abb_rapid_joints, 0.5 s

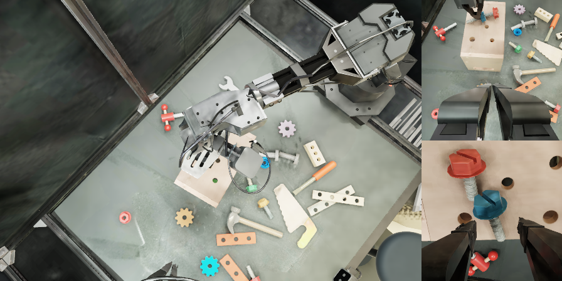R joints -22 32 -34 4 97 -122, 176 -9 180, -12 -5 -99, -21 98 -2, 34. L joints 10 -45 35 6 59 -4, 75 211 306, 18 -65 -74, -96 -27 1, 0. Camera 115 62 807, 12 -13 -98, -74 -67 0
T_ROB_R: MoveAbsJ [-22.4,32.0,-34.4,3.8,97.4,-122.1], vmax, fine, tool0;
T_ROB_R: g_MoveTo 33.8;
T_ROB_L: MoveAbsJ [9.7,-45.1,34.7,5.8,58.9,-4.0], vmax, fine, tool0;
T_ROB_L: g_MoveTo 0.0;

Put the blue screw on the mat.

T_ROB_R: MoveAbsJ [-24.6,32.6,-34.2,4.6,95.7,-125.7], vmax, fine, tool0;
T_ROB_R: g_MoveTo 34.2;
